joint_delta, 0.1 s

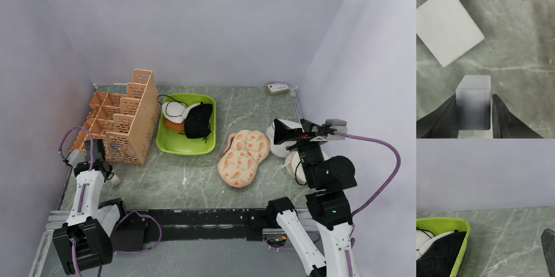R joints 14 23 55 -21 6 10, 191 -270 430, 97 13 20, 18 -96 -20, 90. L joints 15 51 29 -43 -26 -49, 165 401 75, 26 52 -81, 93 -36 7, 22. Camera -188 1 957, 52 -4 -85, -2 -100 4

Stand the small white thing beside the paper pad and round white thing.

L492527465555465490478
